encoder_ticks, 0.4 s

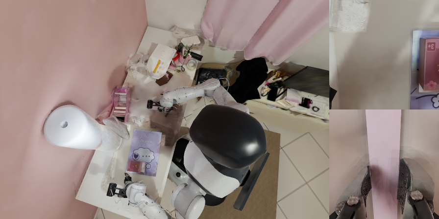R joints -27 -53 9 -82 -24 16 58, 474 -144 14, 27 16 -95, 53 -85 0, 29. L joints 114 -56 -114 -131 55 34 -74, 309 458 150, 47 27 -84, 47 -88 -2, 119. Camera 202 148 1249, 17 -24 -96, -80 -60 0
1740,1440,2156,1109,1773,2235,2702,29,3348,1414,747,559,2678,2429,1211,119

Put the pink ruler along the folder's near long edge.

1781,1471,2174,1036,1788,2261,2769,13,3348,1414,747,559,2678,2429,1211,119
